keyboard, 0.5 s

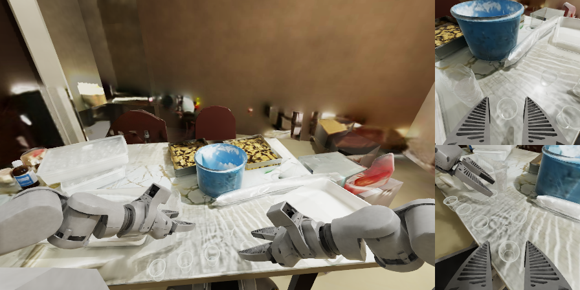R 96 514 339, -56 71 42, 61 1 79, 72. L -120 512 424, 42 71 56, 80 0 -60, 72. Base. Camera 586, 0 46 89, 100 0 0

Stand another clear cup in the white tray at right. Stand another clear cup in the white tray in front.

R> a4 f30 w3 x5 L> d2 f29 w7 i1 x6
